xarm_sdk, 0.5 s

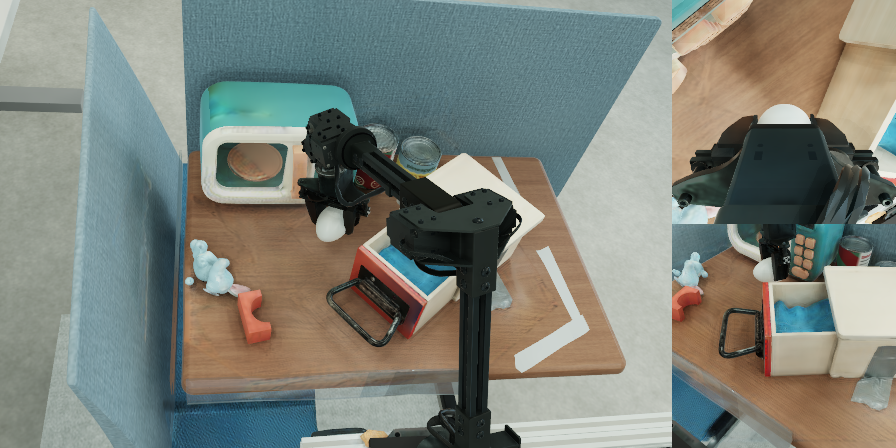R 357 92 69, -9 -20 -98, -51 -83 22, 41. Camera -205 245 749, 62 -17 -76, -10 -98 14
arm.set_servo_cartesian([357.0, 91.8, 69.2, 167.2, -1.4, -31.0])
arm.set_gripper_position(627)

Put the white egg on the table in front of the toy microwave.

arm.set_servo_cartesian([357.4, 105.2, 38.6, 179.9, -0.7, -31.3])
arm.set_gripper_position(525)
